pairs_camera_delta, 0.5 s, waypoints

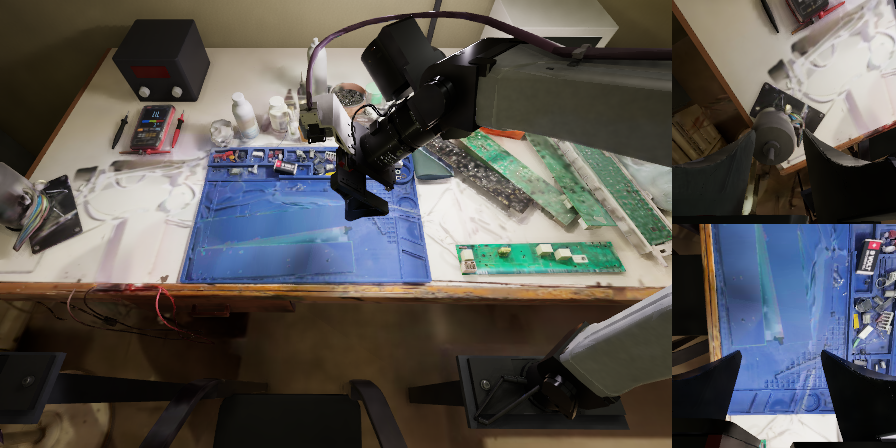R 21 -52 496, -65 37 66, 2 -86 50, 87. L -573 -173 466, 25 5 97, 89 39 -25, 51. Camera 524, 0 -50 -87

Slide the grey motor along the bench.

R: position x=+0 y=+0 z=+0 rotation rx=-0.1 ry=+0.1 rz=+0.0 grip=+1 | L: position x=-50 y=+39 z=-30 rotation rx=+3.7 ry=+6.3 rz=+6.9 grip=+1
